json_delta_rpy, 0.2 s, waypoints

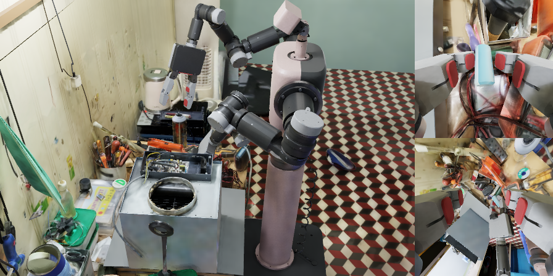R 505 -129 349, 23 33 -92, -78 -50 -38, 106. L 444 -9 56, 50 -16 -85, -8 -99 14, 37. Camera 123 1552 1344, 12 -82 -56, -99 -14 0

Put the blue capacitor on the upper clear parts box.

{"right": {"position": {"x": -0.9, "y": -0.6, "z": -1.0}, "rotation": {"roll": -0.2, "pitch": 0.2, "yaw": -0.3}}, "left": {"position": {"x": -0.2, "y": -0.9, "z": 0.3}, "rotation": {"roll": -0.3, "pitch": 0.1, "yaw": -0.1}, "grip": 0.34}}
